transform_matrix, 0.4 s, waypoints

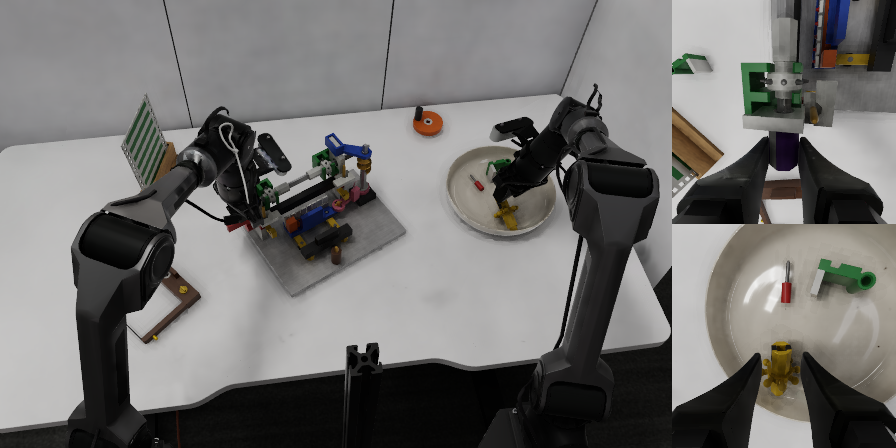R 424 -352 59, 10 28 -96, 39 -90 -22, 35. L 393 134 115, 15 4 -99, -88 -46 -15, 24. Camera -291 43 1039, 57 -6 -82, -10 -99 0
right matrix: 0.916 0.388 0.100 0.424 0.349 -0.896 0.276 -0.352 0.196 -0.218 -0.956 0.059; gripper: 0.035
left matrix: 0.456 -0.877 0.153 0.393 -0.889 -0.456 0.037 0.134 0.038 -0.153 -0.988 0.115; gripper: 0.024

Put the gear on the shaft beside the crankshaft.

right matrix: 0.913 0.393 0.108 0.425 0.354 -0.895 0.270 -0.347 0.203 -0.208 -0.957 0.044; gripper: 0.036
left matrix: 0.457 -0.877 0.152 0.393 -0.889 -0.457 0.035 0.134 0.039 -0.151 -0.988 0.115; gripper: 0.000
